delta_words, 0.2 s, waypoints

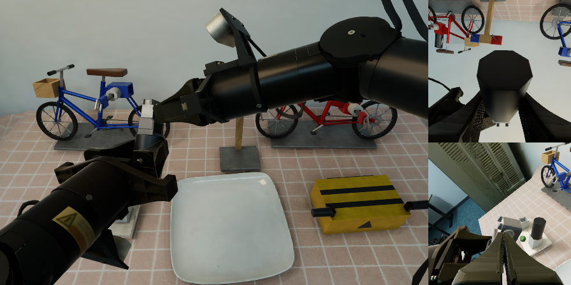R -67 223 274, -92 37 12, 31 51 80, 0. L -93 263 242, 32 31 89, -94 16 29, 36. Camera 541, -2 72 70, 100 2 0

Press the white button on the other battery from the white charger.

R down 2 away 5 tipaway 0 L right 7 up 1 near 3 cw 2 close 36
